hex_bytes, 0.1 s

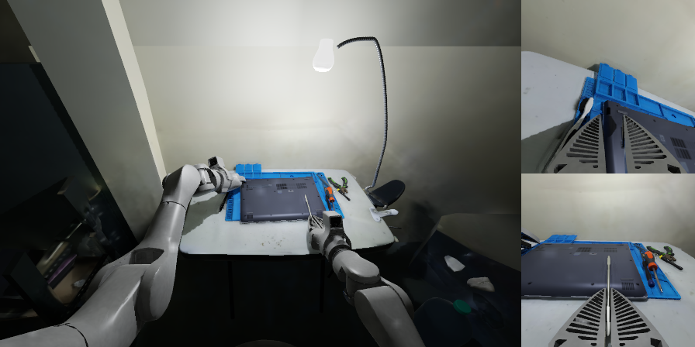R 197 599 538, -7 41 91, 100 0 8, 5. L -89 582 734, 27 62 74, 89 -45 6, 33. Base. Camera 624, 0 59 81, 100 0 0

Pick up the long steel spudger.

8167C87C680080480BFF6800800800800800800B82800800800
